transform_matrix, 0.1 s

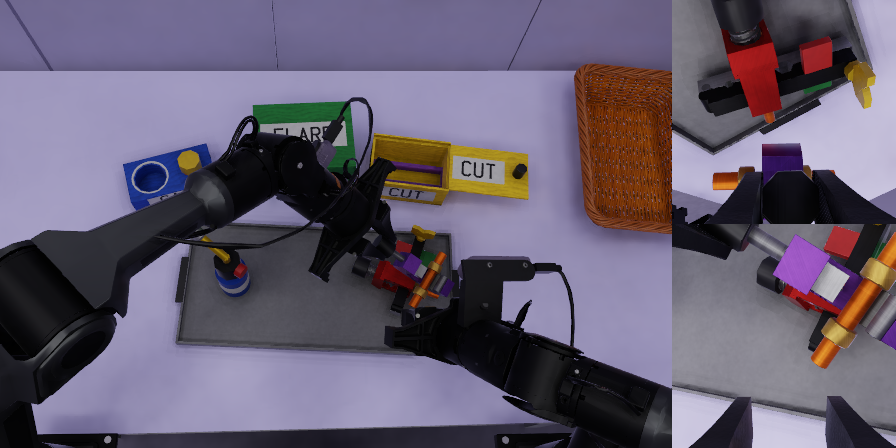R 173 -140 147, 44 33 -84, 11 -94 -31, 33. L 272 -91 146, -13 -55 -83, 83 -52 21, 22. Camera -4 -6 855, 39 -4 -92, -1 -100 4
right matrix: 0.890 0.106 0.443 0.173 -0.049 -0.944 0.325 -0.140 0.453 -0.311 -0.836 0.147; gripper: 0.033
left matrix: 0.548 0.826 -0.133 0.272 0.653 -0.522 -0.549 -0.091 -0.523 0.214 -0.825 0.146; gripper: 0.022

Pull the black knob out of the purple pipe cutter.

right matrix: 0.897 -0.083 0.434 0.179 -0.237 -0.919 0.314 -0.145 0.373 -0.384 -0.844 0.138; gripper: 0.034
left matrix: 0.548 0.826 -0.134 0.272 0.653 -0.523 -0.548 -0.091 -0.523 0.213 -0.825 0.146; gripper: 0.000
